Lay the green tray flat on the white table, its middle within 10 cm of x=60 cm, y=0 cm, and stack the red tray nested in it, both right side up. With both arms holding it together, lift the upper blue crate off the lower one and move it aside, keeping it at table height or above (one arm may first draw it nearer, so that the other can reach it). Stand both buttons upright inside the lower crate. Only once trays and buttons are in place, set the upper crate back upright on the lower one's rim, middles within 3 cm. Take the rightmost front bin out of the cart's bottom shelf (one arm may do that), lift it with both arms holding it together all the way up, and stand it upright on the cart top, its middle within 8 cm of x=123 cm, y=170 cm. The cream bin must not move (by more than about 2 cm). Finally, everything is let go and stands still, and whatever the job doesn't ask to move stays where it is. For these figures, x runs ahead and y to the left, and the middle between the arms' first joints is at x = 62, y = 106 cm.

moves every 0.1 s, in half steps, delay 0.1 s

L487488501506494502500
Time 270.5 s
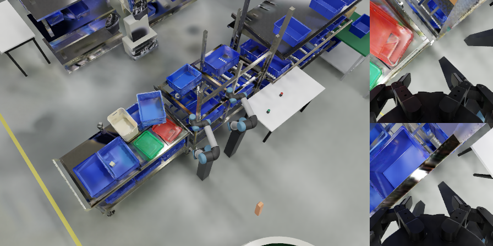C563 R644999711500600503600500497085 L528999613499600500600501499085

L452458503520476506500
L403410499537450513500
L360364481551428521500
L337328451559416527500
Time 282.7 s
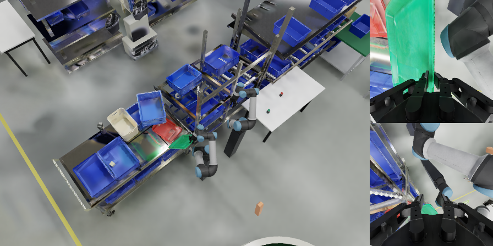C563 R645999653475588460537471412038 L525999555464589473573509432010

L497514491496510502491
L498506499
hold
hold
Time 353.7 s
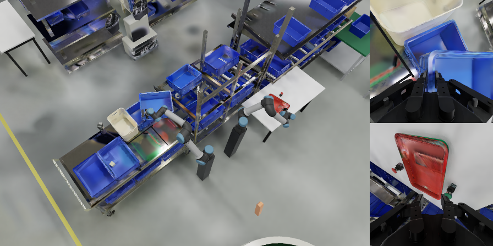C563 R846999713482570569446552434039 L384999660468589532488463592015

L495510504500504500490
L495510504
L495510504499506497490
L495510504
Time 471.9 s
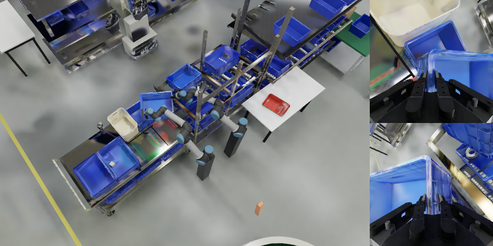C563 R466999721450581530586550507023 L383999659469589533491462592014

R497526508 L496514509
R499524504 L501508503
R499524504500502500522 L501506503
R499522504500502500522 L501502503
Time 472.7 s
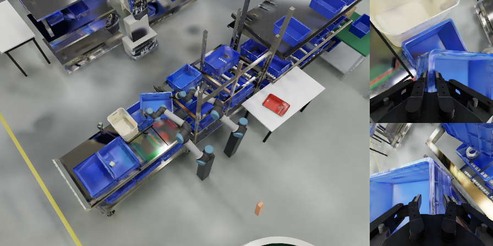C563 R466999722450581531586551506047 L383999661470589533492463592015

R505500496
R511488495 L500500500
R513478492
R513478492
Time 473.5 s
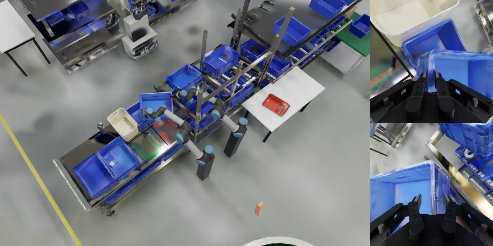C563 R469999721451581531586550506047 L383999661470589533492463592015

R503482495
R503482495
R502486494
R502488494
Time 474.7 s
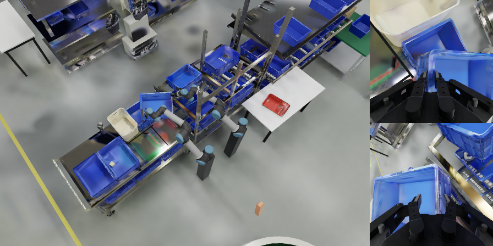C563 R470999720450581531586550506047 L383999661470589533492463592015

R499504497
R499502497
R499504497
R499506497
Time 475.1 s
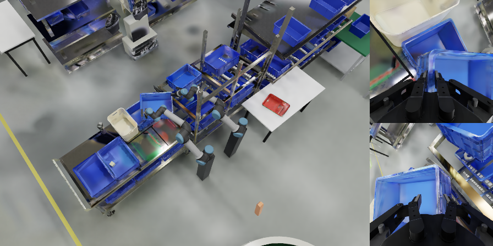C563 R470999720450581531586550506047 L383999661470589533492463592015

R499506497
R499504497
R499504497
R499506497
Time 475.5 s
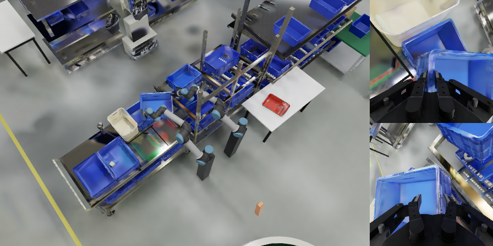C563 R471999720450581531586550506047 L383999661470589533492463592015

R498506496
R498506496
R499506497
R499510497
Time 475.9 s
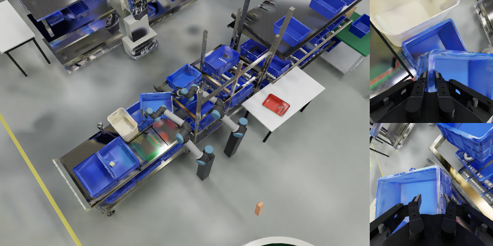C563 R471999719450581531586551506047 L383999661470589533492463592015

R499510497
R499510497
R498510499
R498508499
R498506499
R499506497
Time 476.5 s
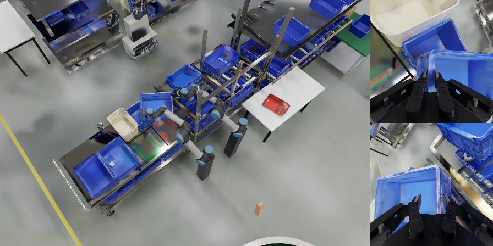C563 R471999719451581531586550506047 L383999661470589533492463592015

R498504499
hold
hold
hold
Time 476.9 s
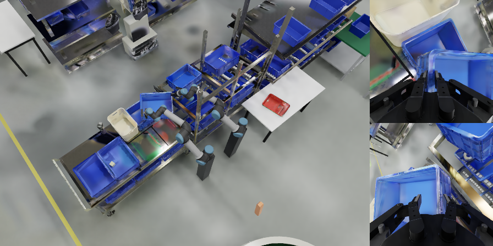C563 R470999719451582531587550506047 L383999661470589533492463592015

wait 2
L506500499500492500490
L512500496500486500490
L516496494499480502490
L516494494499480502490
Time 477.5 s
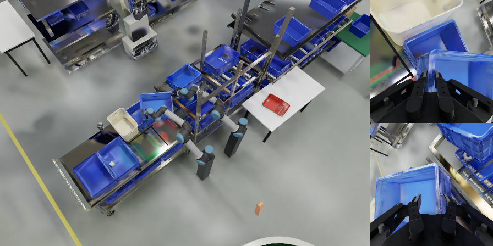C563 R470999719451582531587550506047 L384999660468589531485463592015

L517492497502480501490
L518490498502482501490
L520488499502482501490
L520488499499480502490
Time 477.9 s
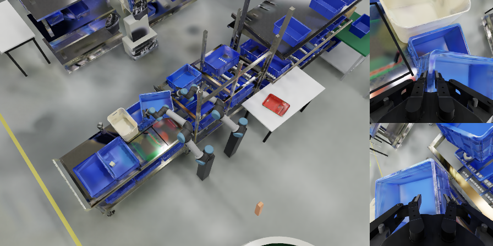C563 R470999719451582531587550506047 L387999659464590527474463589015

L520490499502480501490
L520490499501480503490
L519490501502482501490
L520488502501482503490
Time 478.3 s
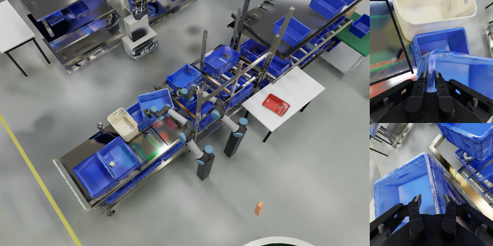C563 R470999719451582531587550506047 L390999660462590523465463586015

L520488502502482501490
L520488502501482503490
L519490504500482500490
L521490505499482502490
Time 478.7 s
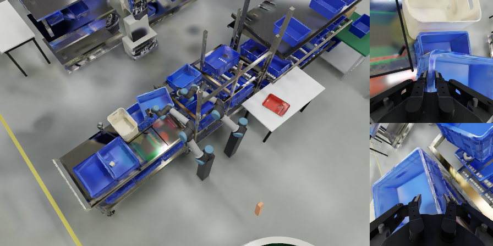C563 R470999719451582531587550506047 L394999660459589517454463581015

L521490505502482501490
L521490505501482503490
L515490510502482501490
L511488515499482502490
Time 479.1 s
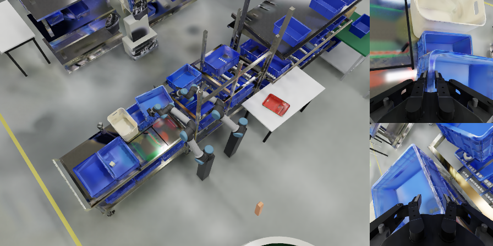C563 R470999719451582531587550506047 L397999662457590513445463575015

L508490520502482501490
L507492522501482503490
L498494520502484501490
L489494519499488502490
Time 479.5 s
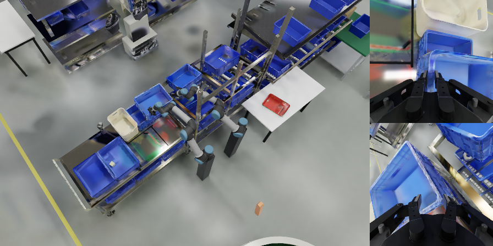C563 R470999719451582531587550506047 L398999666456589508438463569015

L480496518500490500490
L477496518499490502490
L473498503500494500490
L472498491
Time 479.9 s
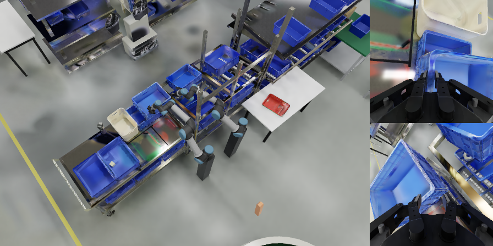C563 R470999719451582531587550506047 L395999669456589505434463565015

L469498481
L469496481
L472496481
L473496479
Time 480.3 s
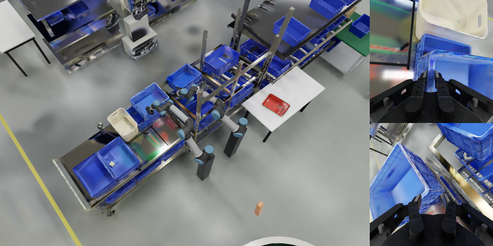C563 R470999719451582531587550506047 L390999666456590505434463566015

L472496478501502503490
L470496477
L470496477
L472496478
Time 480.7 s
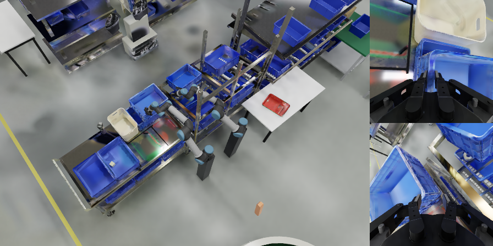C563 R470999719451582531587550506047 L385999662455589506435463566015

L476496481
L478496480500502500490
L476496478
L473496476
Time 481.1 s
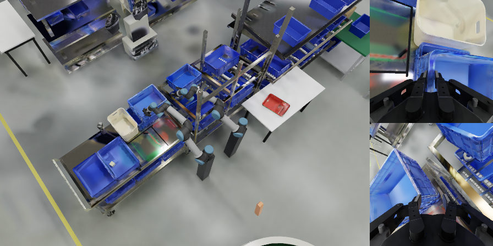C563 R470999719451582531587550506047 L381999659456589507436463567015

L472496478
L475496480
L475496480502502501490
L474496477
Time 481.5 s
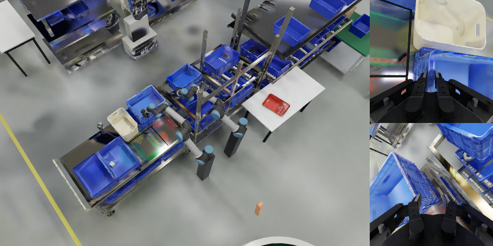C563 R470999719451582531587550506047 L377999656456589507436463567014

L471494475
L476494481
L476494481499502502490
L476496481
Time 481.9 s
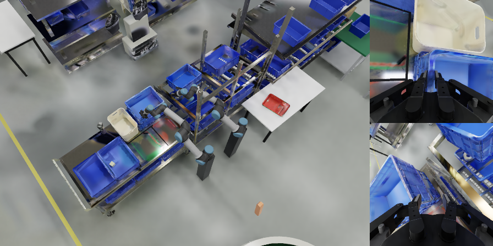C563 R470999719451582531587550506047 L373999653456589508437463568014

L471496475
L476496481
L486498488
L496502495
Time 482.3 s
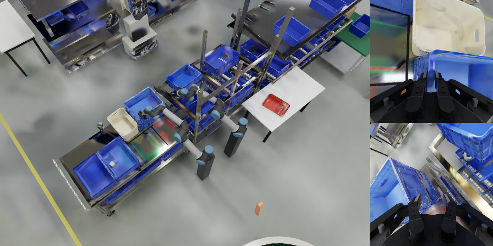C563 R470999719451582531587550506047 L369999650456589508437463569014

L498504496502500501536
L498500496502500501536
L498500496500500500537
L499498497499500502527
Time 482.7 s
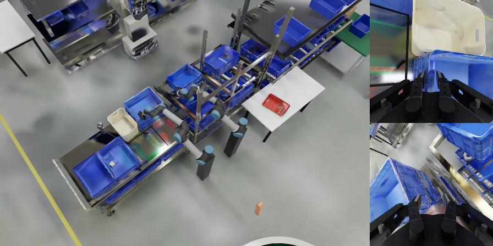C563 R470999719451582531587550506047 L369999650456589508438463569035

L499498497499500502515
L502498497
L518464491
L535434485
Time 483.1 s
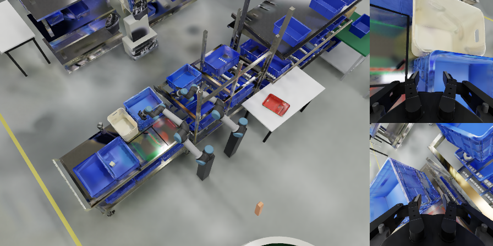C563 R470999719451582531587550506047 L369999649455589508438463569051

L555404470
L565398460
L545430470
L520470489
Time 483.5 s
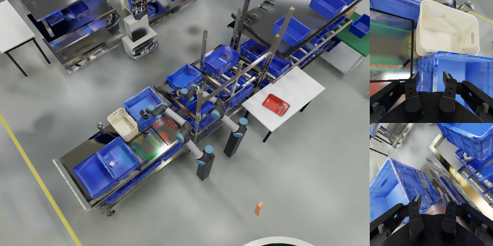C563 R470999719451582531587550506047 L379999643455589508438462569051

hold
hold
hold
hold
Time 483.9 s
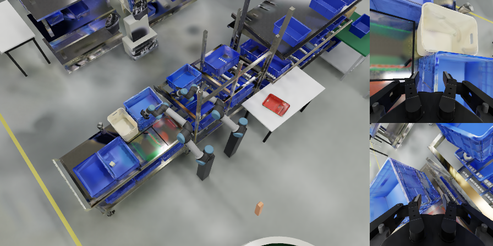C563 R470999719451582531587550506047 L379999644455589508438463569051

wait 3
L495504487501498498500
L476520447501492498500
L452546387501484498500
L434574321504476498500
L429594261504470498500
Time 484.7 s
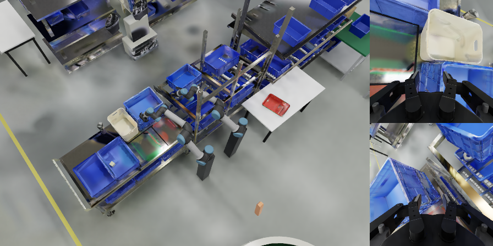C563 R470999719451582531587550506047 L372999626455589505432462563051

L437610211507464497500
L462574301504476498500
L482582276504474498500
L503602222506468499500
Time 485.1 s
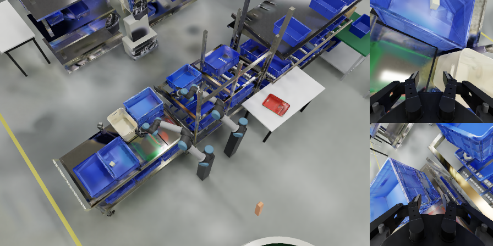C563 R470999719451582531587550506047 L364999586456590500422462549051

L507592254504472498500
L534590251506470499500
L570604213506464499500
L565592248504468501500
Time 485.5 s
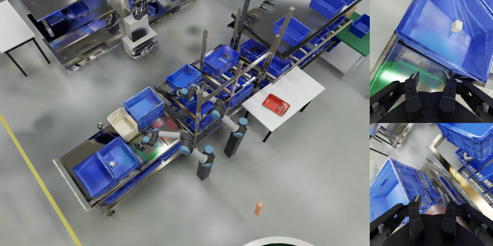C563 R470999719451582531587550506047 L370999532458590493412461529051

L592586262504470501500
L632596246506466502500
L619584278506470502500
L632574309506470502500
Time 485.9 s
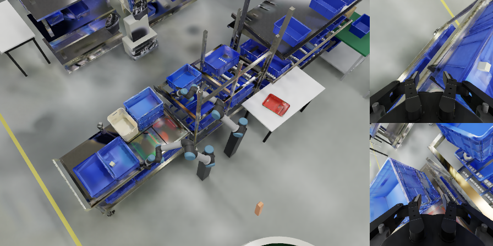C563 R470999719451582531587550506047 L391999487459590488409460509051

L659576309504470501500
L644568334504474501500
L637554369503476502500
L645554382503476502500
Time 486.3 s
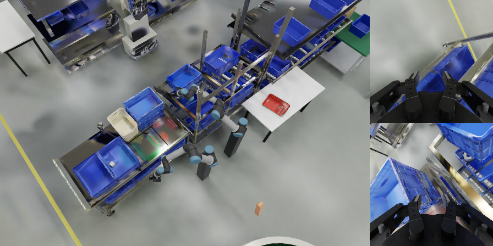C563 R470999719451582531587550506047 L413999462460590484409459494051

L682562363503470502500
L637542408503480502500
L585524447502488501500
L538512477
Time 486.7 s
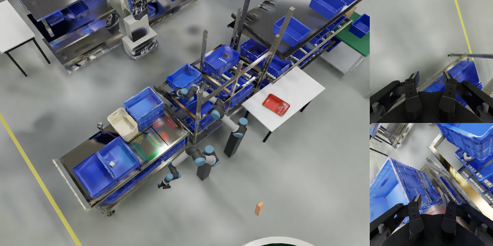C563 R470999719451582531587550506047 L441999442462590480411459480051

L509502494
hold
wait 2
L490514515502504501500
L457554562503516499500
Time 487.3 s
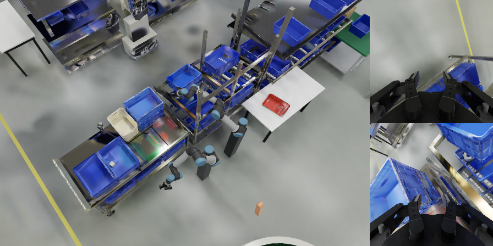C563 R470999719451582531587550506047 L441999442462590480411458480051

L418612636504534501500
L394668713506552499500
L431622659504538501500
L444642697504546498500
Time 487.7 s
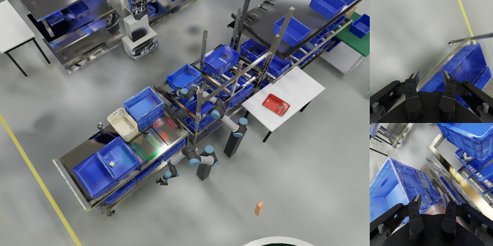C563 R470999719451582531587550506047 L426999471458590493409458502051

L460674752506558499500
L468654721506550499500
L504654729506552499500
L539664756506558499500
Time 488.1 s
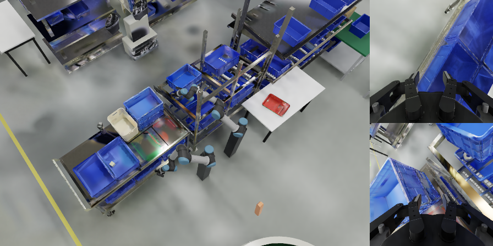C563 R470999719451582531587550506047 L420999507457590507413457526051

L539644724506552499500
L568626700506548499500
L594624694504552501500
L585608668503544499500
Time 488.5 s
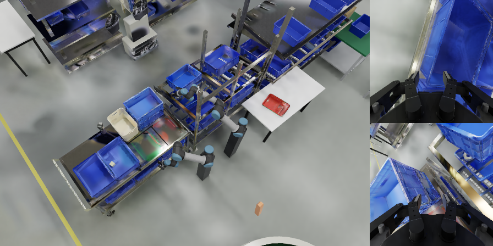C563 R470999719451582531587550506047 L431999552463590525429456554051

L585582627503536499500
L580568602504530498500
L583568599504532498500
L540532540503514499500
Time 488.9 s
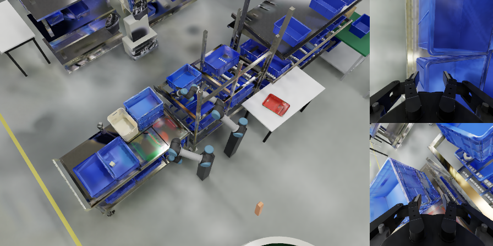C563 R470999719451582531587550506047 L446999573470589534442454567051

L515512510
L507506500
L506506499
L506506499
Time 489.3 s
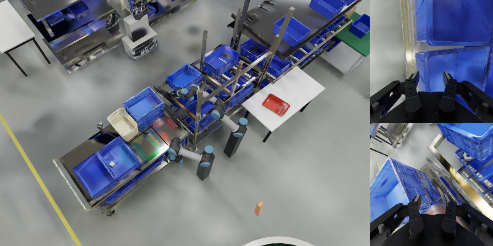C563 R470999719451582531587550506047 L447999574470589535443454568051

L506506499
L503504499
hold
hold
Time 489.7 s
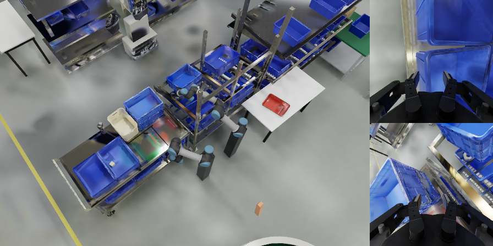C563 R470999719451582531587550506047 L448999574470589535443454568051

hold
L501512503
L501524506500498500500
L500532507
L498522506500496500500
L497522505
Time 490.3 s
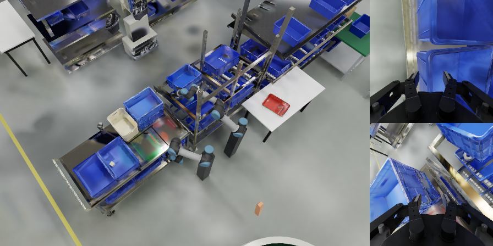C563 R470999719451582531587550506047 L448999575470589535442454567051

L497524508
L496532509500498500500
L497522508
L493522507
